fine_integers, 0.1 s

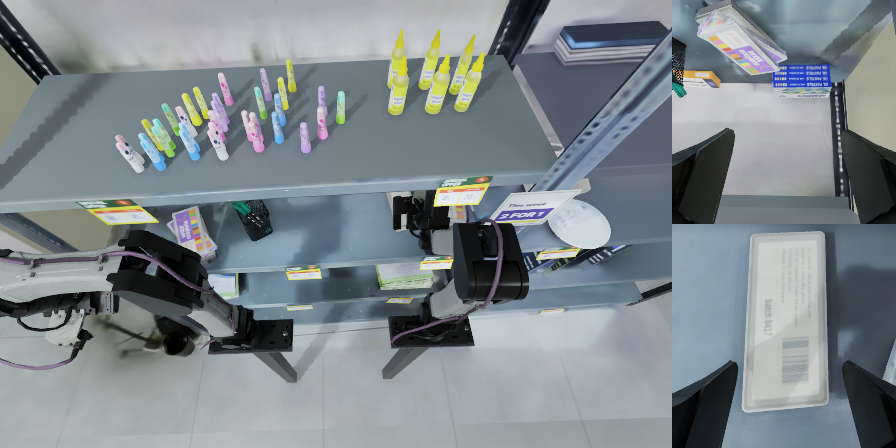R 344 -220 45, 85 12 -52, 13 -99 -2, 87. L 102 515 228, 46 1 -89, -2 100 0, 87. Camera -199 15 880, 52 -1 -85, -3 -100 -1
34436,-22035,4530,-26671,-1626,-14971,8700,10236,51455,22759,-244,26626,45,8700

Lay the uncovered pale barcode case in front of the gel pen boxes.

36361,-22175,6860,-26128,-1372,-16306,8700,10238,51449,22762,-244,26624,41,8700
